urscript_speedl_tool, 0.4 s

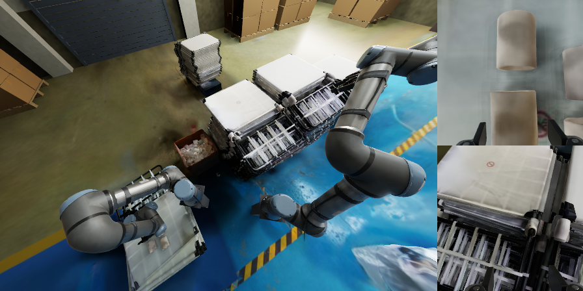R 625 474 632, -46 80 39, 64 0 76, 60. L -574 1163 -88, 16 96 -22, -80 0 -61, 68. Camera 1592, -6 86 51, 100 7 0

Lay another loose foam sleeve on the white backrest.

speedl(in_tool([0.000, 0.000, 0.000, 0.00, 0.00, 0.00]), a=5) # right
rq_move(82) # right
speedl(in_tool([-0.086, -0.064, -0.099, 0.03, -0.03, -0.11]), a=5) # left
rq_move(57) # left
